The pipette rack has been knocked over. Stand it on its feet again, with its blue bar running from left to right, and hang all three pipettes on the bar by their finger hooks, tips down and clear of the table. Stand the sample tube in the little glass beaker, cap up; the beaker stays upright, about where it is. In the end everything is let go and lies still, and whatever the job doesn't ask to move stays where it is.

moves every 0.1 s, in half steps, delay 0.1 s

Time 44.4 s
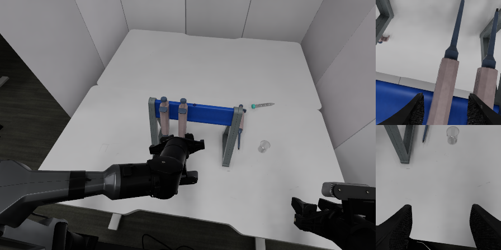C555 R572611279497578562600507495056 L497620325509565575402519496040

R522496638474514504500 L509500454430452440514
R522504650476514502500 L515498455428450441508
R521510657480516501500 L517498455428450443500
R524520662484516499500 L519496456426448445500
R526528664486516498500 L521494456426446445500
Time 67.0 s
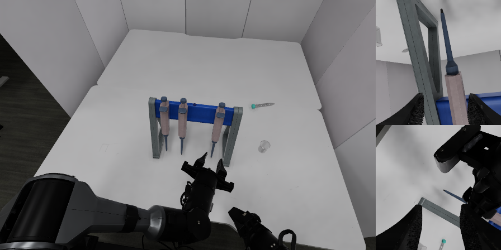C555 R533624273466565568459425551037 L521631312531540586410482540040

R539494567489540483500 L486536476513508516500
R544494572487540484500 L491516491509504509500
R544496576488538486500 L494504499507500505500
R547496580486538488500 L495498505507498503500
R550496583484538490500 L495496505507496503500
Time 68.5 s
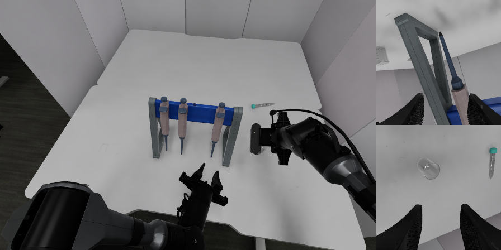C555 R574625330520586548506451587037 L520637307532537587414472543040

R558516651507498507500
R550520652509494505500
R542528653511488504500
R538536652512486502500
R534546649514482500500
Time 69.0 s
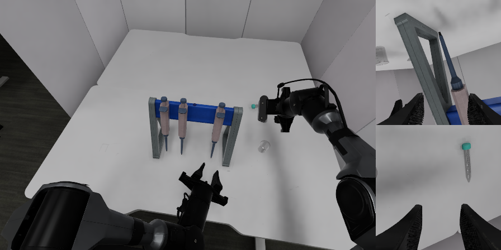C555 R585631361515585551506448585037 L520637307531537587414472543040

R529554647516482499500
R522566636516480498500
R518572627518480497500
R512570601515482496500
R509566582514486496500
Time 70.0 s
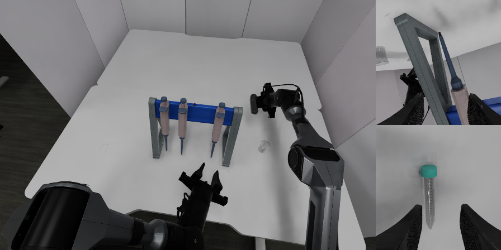C555 R589657397505578563487438577037 L520637307531537587414472543041

R509492509
R507492507
R507494505
R507494503
R505496503
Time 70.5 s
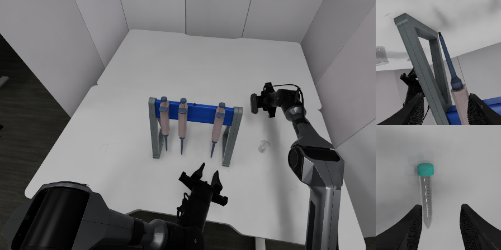C555 R590656397505576564487437576037 L520637307531537587414472543041

R503496504
hold
hold
hold
R500504498
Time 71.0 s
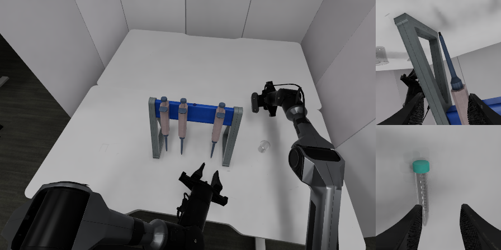C555 R590655398505576565488436575037 L520637307531537587414472543041

R500504498
R500504498
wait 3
R501522504
R502542510
R504562515502500500500
R505568521504502501500
R506552525506502501500
R505536530506502501500
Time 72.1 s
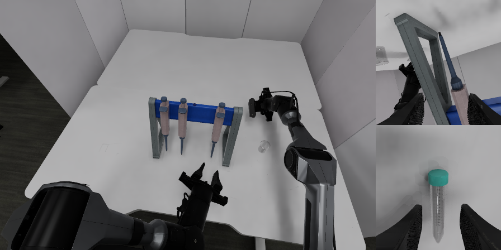C555 R590667400505576565489436576037 L520637307531537587414472543041

R502518528506500499500
R502510524
R500514512
R499514504
R498516498
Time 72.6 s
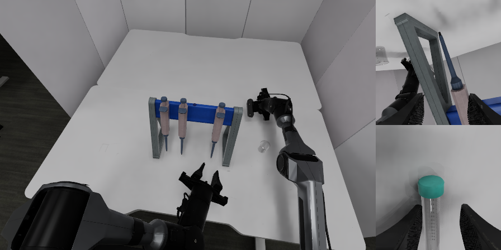C555 R591670406505572569488432572037 L520637307531537587414472543041

R497516496496502501500
R499516494
R497516494
R497520492
R499524492
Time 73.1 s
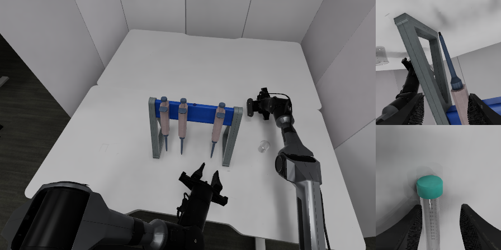C555 R591670406505572569489431572037 L520637307531537587414472543041

R499526492494500501495
R498528490494500501495
R498528488494500499492
R498528490494500499492
R498526488492500499492
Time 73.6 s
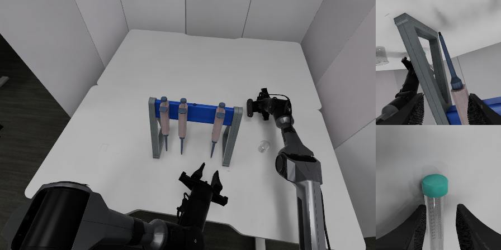C555 R591671406506571570489431571027 L520637307531537587414472543041

R498524490492500499492
R498522490492500501492
R498520490494500501492
R498518490494500501493
R499518492494500501495
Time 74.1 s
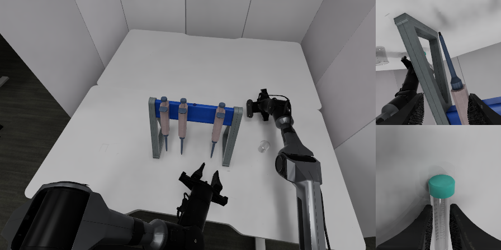C555 R591672406506571570489431572016 L520637307531537587414472543041

R499516492494500501495
R498500486494500501506
R497484482
R497470478494500499500
R497460480
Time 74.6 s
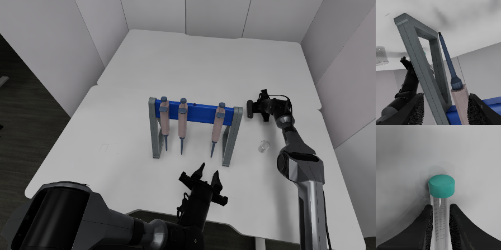C555 R591672404505574567489433574016 L520637307531537587414472543041

R498460490
R498462500
R499462508508498499500
R500462510508498499500
R500462512508498499500
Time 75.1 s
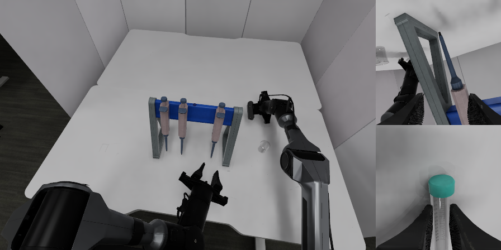C555 R591672400505577564490437577016 L520637307531537587414472543041

R500462512508498499500
R500464512508500499500
R500466512508500499500
R500472512508500499500
R499480508
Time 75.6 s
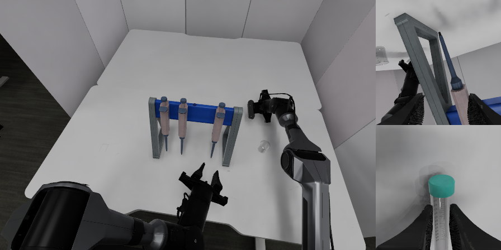C555 R591669401505576565489436576016 L520637307531537587414472543041

R499492504
R501498504
hold
hold
hold
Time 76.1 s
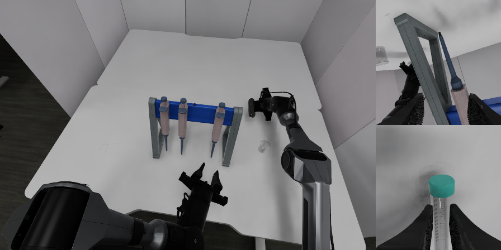C555 R591667402506575566489435575016 L520637307531537587414472543041

hold
hold
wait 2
R497464494502502502500
R498424488505502503500
R494402475506512511500
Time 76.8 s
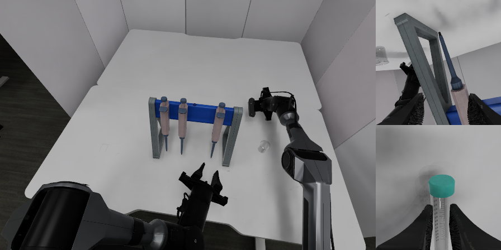C555 R591665401506574567489434575016 L520637307531537587414472543041

R492394463507520521500
R488414449510534537500
R485434442511544547500
R483448432518554560500
R480450424523558567500
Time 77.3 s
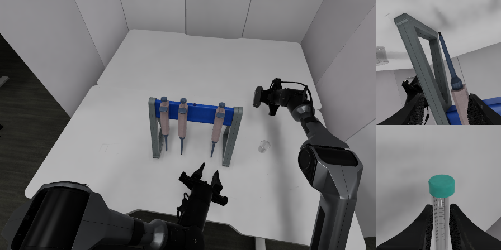C555 R590646393506571570515430569016 L520637307531537587414472543041

R479446416528560573500
R478442410532560576500
R476442402537560581500
R478446396540558585500
R479456394542554588500
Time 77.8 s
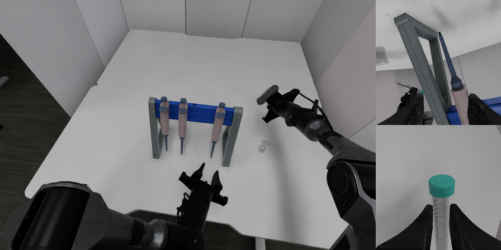C555 R586635375507558581571441537016 L520637307531537587414472543041

R481466394544548588500
R482482402541538581500
R483496407536530571500
R486516425529522556500
R488530437525516545500
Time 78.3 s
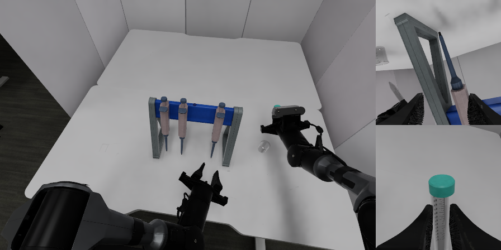C555 R582630355508538592599485497016 L520637307531537587414472543041

R491536459517508528500
R494538475509504517500
R494534487502502510500
R494526491
R495520493
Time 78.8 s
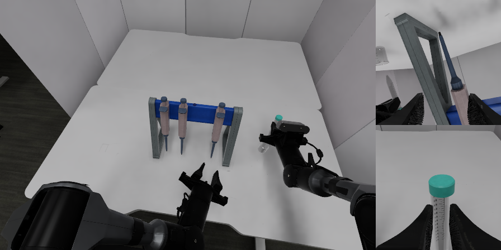C555 R582634349509529595599501490016 L520637307531537587414472543041

R497518492
R497520492
R497520492
R497516492
R497510494
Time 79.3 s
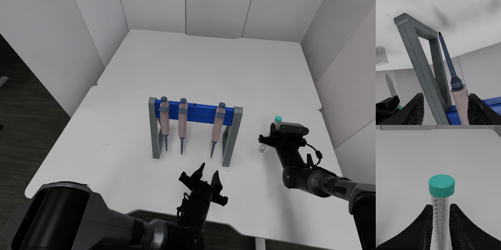C555 R581635348509530595599502490016 L520637307531537587414472543041

R498504498
hold
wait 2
R498516500498498498500
R498530498493498497500
R499542496
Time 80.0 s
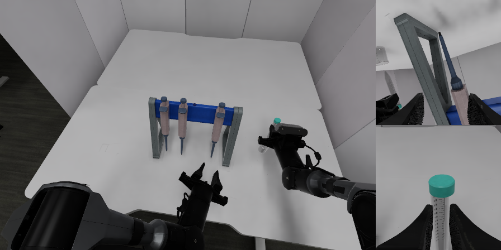C555 R581637347509531595600502490016 L520637307531537587414472543041

R499548494
R499550494
R501548494
R501540494
R501534494
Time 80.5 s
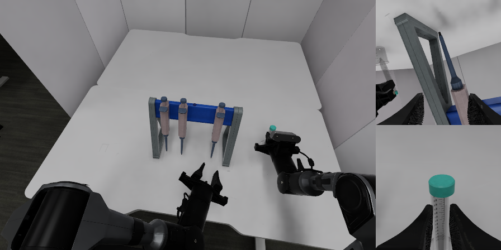C555 R581648346508534594600501491016 L520637307531537587414472543041

R499524496
R501520496
R502512498
R502506498
hold
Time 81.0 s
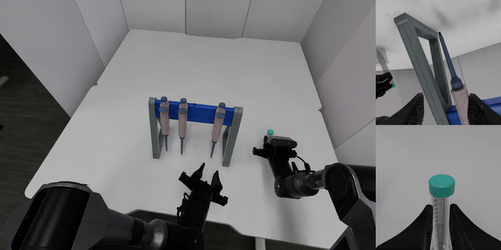C555 R581652346508533594600501491016 L520637307531537587414472543041

hold
R502500500500500500530
R502500500500500500530
R502502498500500500517
R500502498
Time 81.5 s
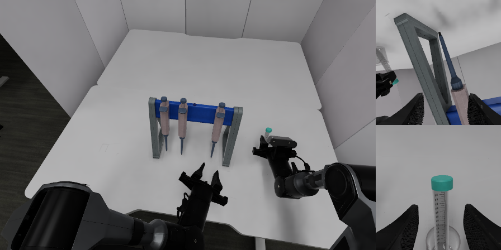C555 R580652346508533594600501491044 L520637307531537587414472543041

hold
hold
hold
hold
hold
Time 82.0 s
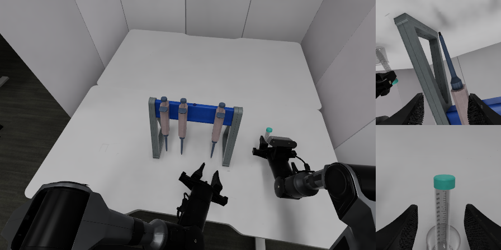C555 R580652345508533594600501491045 L520637307531537587414472543041

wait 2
R500486490
R499474480
R498454462
R496440452
R496444448
R496452450498502500500
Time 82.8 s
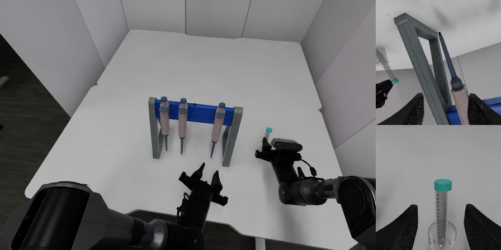C555 R580646339508532594600501491045 L520637307531537587414472543041

R500470460496502503500
R501482465494502503500
R503492479
R502496489
R503496495
